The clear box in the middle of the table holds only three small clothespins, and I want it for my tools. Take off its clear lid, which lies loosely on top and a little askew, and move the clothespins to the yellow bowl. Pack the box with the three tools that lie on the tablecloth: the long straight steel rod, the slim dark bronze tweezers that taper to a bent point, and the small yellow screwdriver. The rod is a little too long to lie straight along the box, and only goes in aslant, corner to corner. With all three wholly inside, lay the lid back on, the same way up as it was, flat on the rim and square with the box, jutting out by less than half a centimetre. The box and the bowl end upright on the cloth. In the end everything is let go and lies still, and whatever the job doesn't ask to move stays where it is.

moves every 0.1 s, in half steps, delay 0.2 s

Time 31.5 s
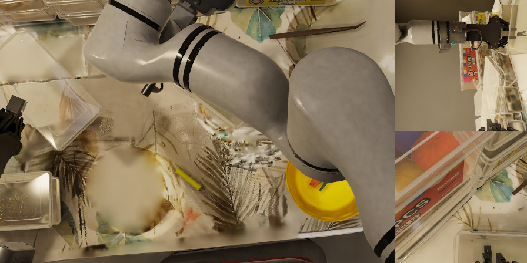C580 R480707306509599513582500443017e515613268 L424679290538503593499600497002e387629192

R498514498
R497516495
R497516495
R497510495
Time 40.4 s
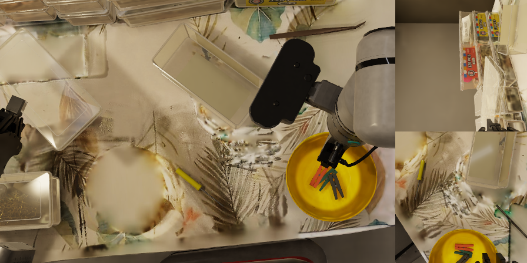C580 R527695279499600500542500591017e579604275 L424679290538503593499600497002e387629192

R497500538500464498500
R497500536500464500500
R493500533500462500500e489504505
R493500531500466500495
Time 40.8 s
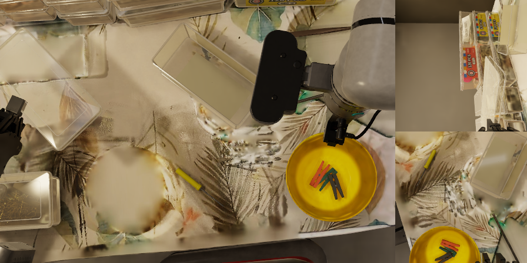C580 R527695286500600500515500599017e577603276 L424679290538503593499600497002e387629192

R492500525500472500495
R495500521500478500500
R496500512500488500500
R497500510500490500500
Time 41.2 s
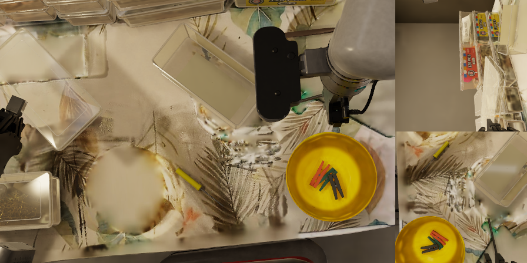C580 R526695292500600500491500600013e575603277 L424679290538503593499600497002e387629192

R497500510500484500500
R498500514500484500500
R498500514500484500500
R496500514500486500500
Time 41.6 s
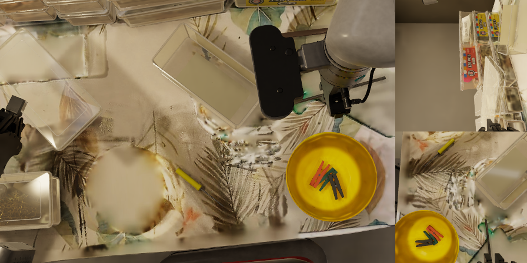C580 R525695295500600500481500598012e574603278 L424679290538503593499600497002e387629192

R497500506500492502500
hold
hold
hold
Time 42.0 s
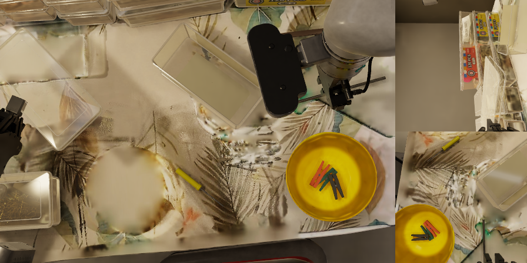C580 R525695297500600500474500596012e573603278 L424679290538503593499600497002e387629192

hold
R500526502
R498552502
R500542498
R496534497
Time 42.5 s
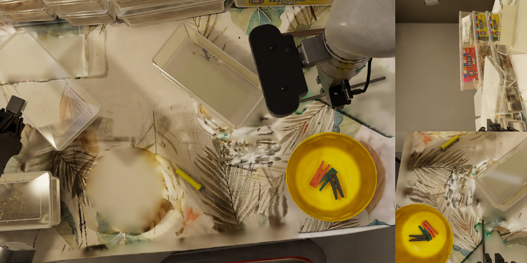C580 R525698297499600500473500596012e573604278 L424679290538503593499600497002e387629192

R498536500
R501540496
R500532498
R500520498
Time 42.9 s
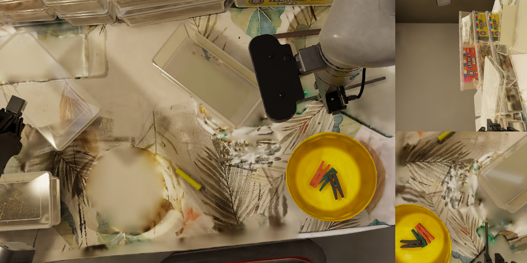C580 R525706297499600500473500596012e572609277 L424679290538503593499600497002e387629192

R500516498
R500516500
R500518498
R500518498
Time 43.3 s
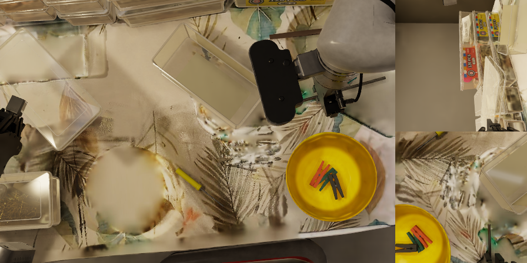C580 R525710297499600500473500596012e571611277 L424679290538503593499600497002e387629192

R500514498
R500510500
R500508500
R502508498
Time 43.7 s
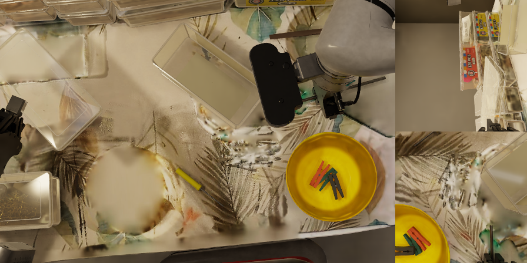C580 R525712297499600500473500596012e570613276 L424679290538503593499600497002e387629192

R500508498
R500504500500500498488
R500502500500500498488
R500502500500500500495
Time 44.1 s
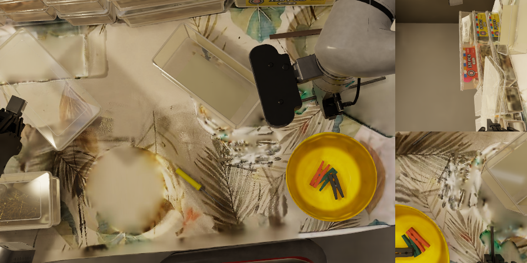C580 R525714297499600500474500596009e570613276 L424679290538503593499600497002e387629192

hold
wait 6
R502468500
R502438500
R497414504
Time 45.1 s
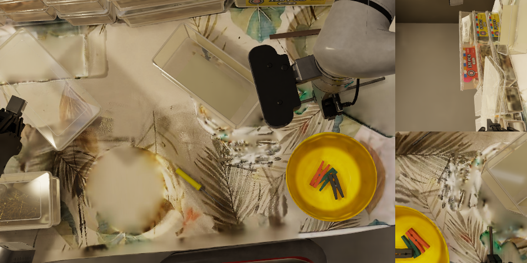C580 R525713297499600500474500596004e570612276 L424679290538503593499600497002e387629192

R499408504
R489422507502502500496
R478440509502506502496
R452464509501512506496
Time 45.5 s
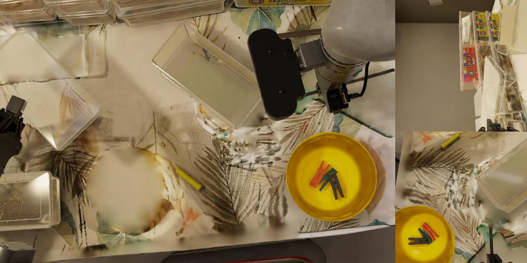C580 R524698297499600499475500597004e572605278 L424679290538503593499600497002e387629192

R434482511501520510496
R424492509500522512496e458520508
R422496509501522510496
R432498506499518508496
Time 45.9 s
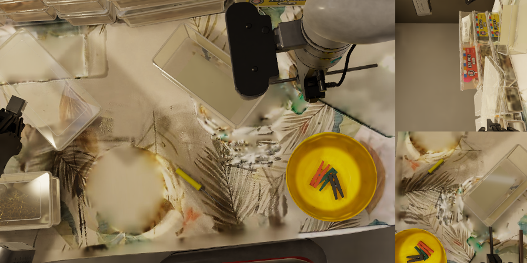C580 R515691299494600501487499599004e568602280 L424679290538503593499600497002e387629192

R428496506499518510496
R426496510501522510496
R430498508501518510496
R432498508501516510496
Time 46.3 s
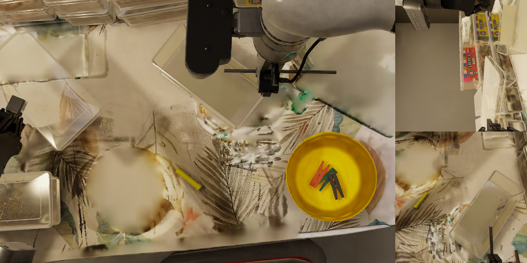C580 R501691301488599502504499600004e560605281 L424679290538503593499600497002e387629192

R436496507501516508496
R441496504501514508496
R453496503501512506496
R473498502499506504496
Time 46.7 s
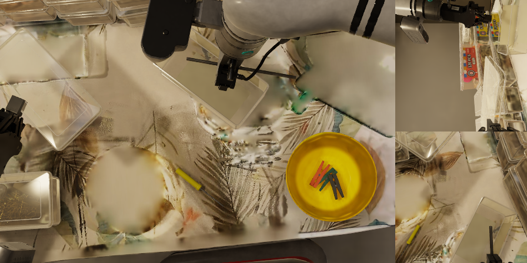C580 R489691303482598504517499598004e553606281 L424679290538503593499600497002e387629192

R478498501499504504496
R478498501500506502496
R474496500502504502496
R476496501501504504496
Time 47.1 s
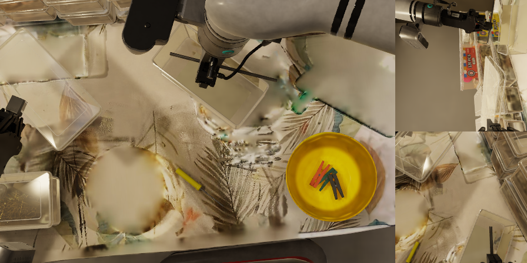C580 R484691304479598505524500597004e550607281 L424679290538503593499600497002e387629192

R482498501
R482498501500504502496
R480498501
R482498499502502502496
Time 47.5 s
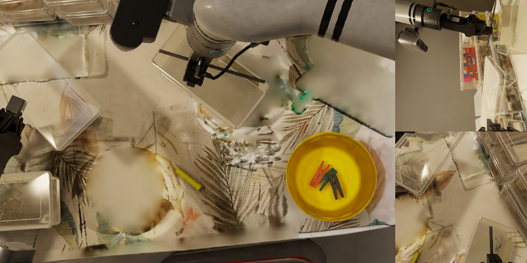C580 R480690305478597506526500596004e548607281 L424679290538503593499600497002e387629192

R488498498e494510497
R494498497
R499500496
hold
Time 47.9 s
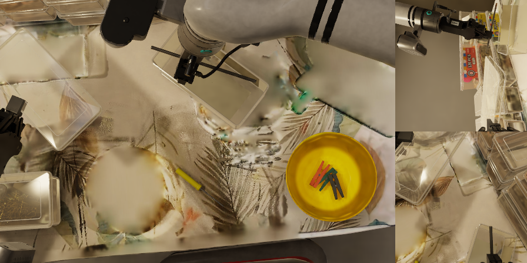C580 R477690306477597508529500596004e546608281 L424679290538503593499600497002e387629192

R498498498
R499498496
R499500496
R498500498
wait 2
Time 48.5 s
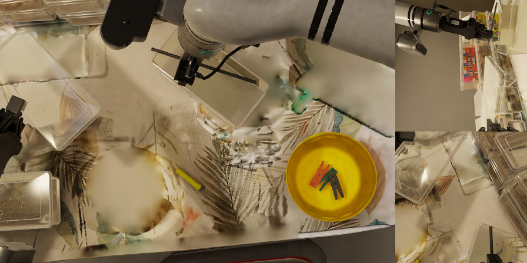C580 R477690305477597507529500596004e546609281 L424679290538503593499600497002e387629192

R498514498
R500530498500502500496
R505540497
R505538497
R502524498
R502520498
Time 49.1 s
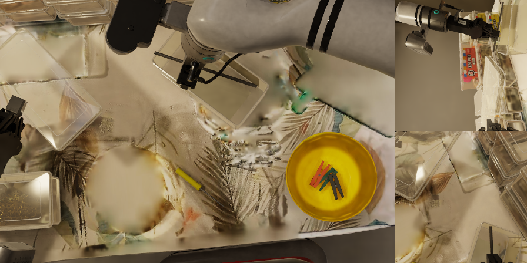C580 R478696305477597508530500596004e546611280 L424679290538503593499600497002e387629192

R502520498
R505520497
R500514498
R500512500
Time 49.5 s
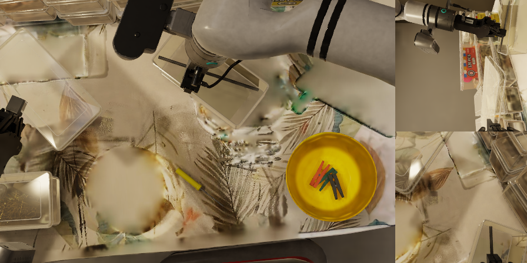C580 R478700305477597508530500596004e546614279 L424679290538503593499600497002e387629192

R500514500
R500516498
R500516498
R500510498
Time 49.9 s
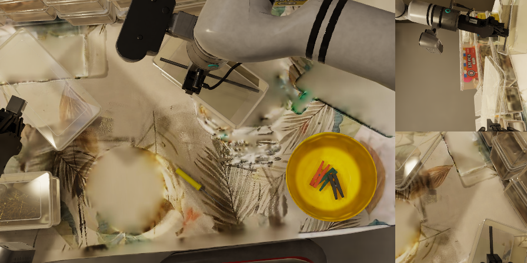C580 R479702305477597508530500596004e546615279 L424679290538503593499600497002e387629192

R500504500498500500514
R498502500500500500507
R498500500500500500505
R496498497
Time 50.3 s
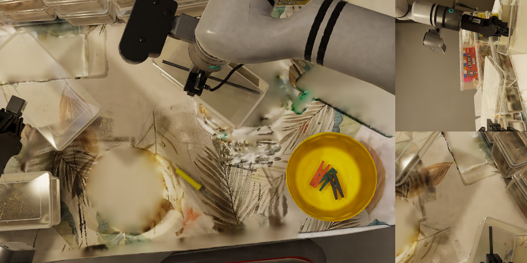C580 R479704305477597507530500595009e545616278 L424679290538503593499600497002e387629192

hold
hold
hold
hold
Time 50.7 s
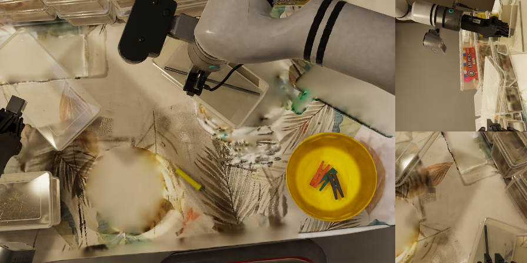C580 R479704305477597507529500596012e545615278 L424679290538503593499600497002e387629192

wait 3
R502476500
R502450500
R519448511502494498500
R540460516503490494500
R562480521501486490510
R569494524500484488510
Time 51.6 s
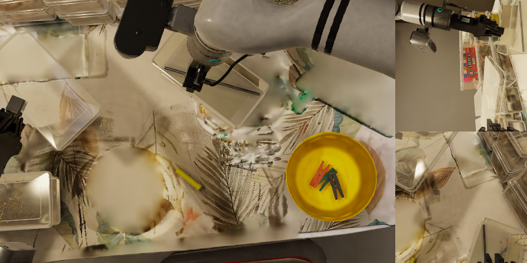C580 R481696305478597506527500596012e547612280 L424679290538503593499600497002e387629192

R562502521499490490507
R562502519501488490510
R570502520502484488509
R576502523500484488506
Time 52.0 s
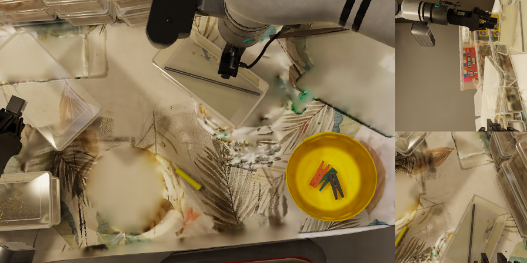C580 R492695309484599505516498599022e552609281 L424679290538503593499600497002e387629192

R574500523500486488509
R568502522502488488509
R556502518501488490506
R546502515499490492500
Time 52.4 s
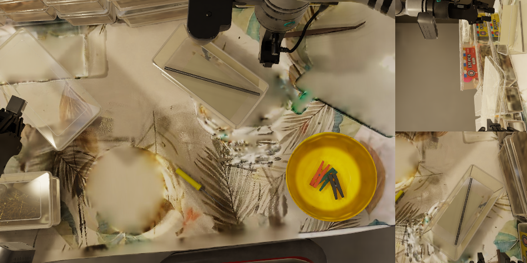C580 R506695313492600503503497600034e556607281 L424679290538503593499600497002e387629192

R531500509
R525500508501498496506e510506497
R525500508501496496506e510508497
R523502505501494496500
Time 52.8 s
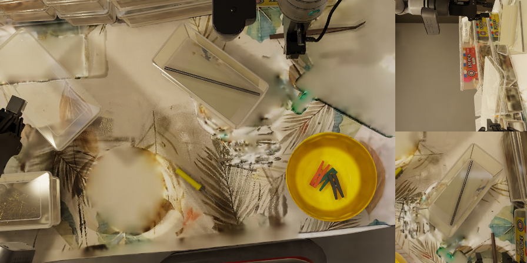C580 R513695315496600503497497600038e558606281 L424679290538503593499600497002e387629192

R520502503
R520502505500496498500
R520502505
R520500505501498496500
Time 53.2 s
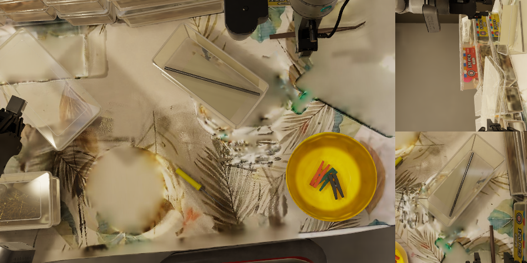C580 R517695316498600503493497600043e559607281 L424679290538503593499600497002e387629192

R518500505
R511500506
R507500505
R506500503
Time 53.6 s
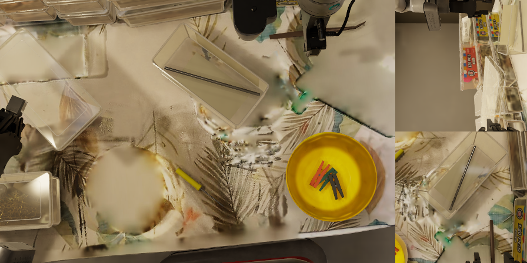C580 R519695316499600503491497600043e560607281 L424679290538503593499600497002e387629192

R504500503
R504500503
R504500503
R504500503
R504500503
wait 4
R501526504
R501550510
R498540502
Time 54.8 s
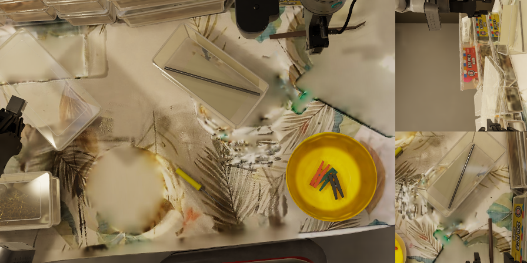C580 R520696318499600504491496600043e560607281 L424679290538503593499600497002e387629192

R495534495
R494536497
R499538496
R495528495
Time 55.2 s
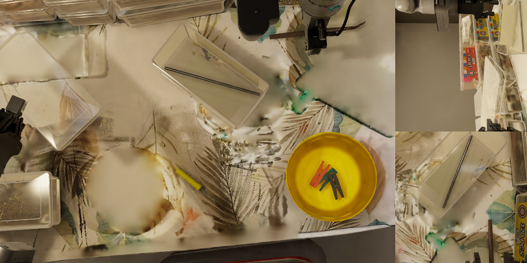C580 R521704319499600504492496600043e558611280 L424679290538503593499600497002e387629192

R497524495
R497520495
R499518496
R497518495
